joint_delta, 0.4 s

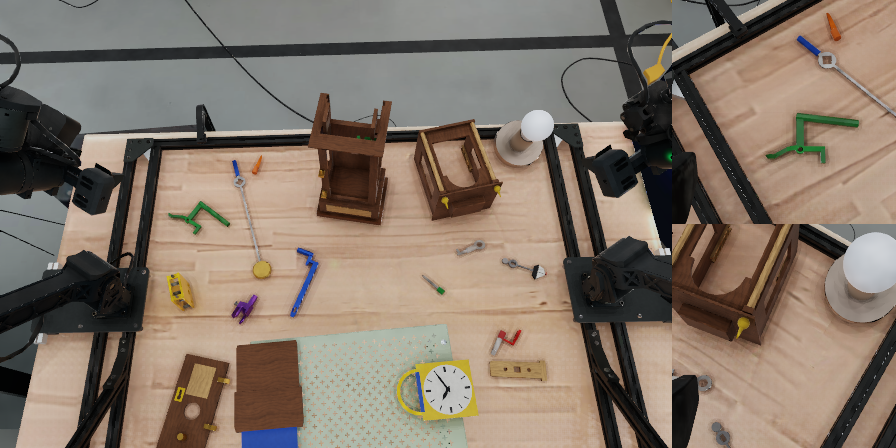R joints -57 47 82 -88 0 -1, 126 -381 332, 50 31 -81, 54 -84 1, 80. L joints 57 46 81 -88 -1 -1, 122 383 334, 52 -31 -80, -52 -85 -1, 80. Camera -287 1 1009, 41 3 -91, -1 -100 -4

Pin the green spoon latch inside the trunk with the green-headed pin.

R590515510570505503500 L407514510570496495500
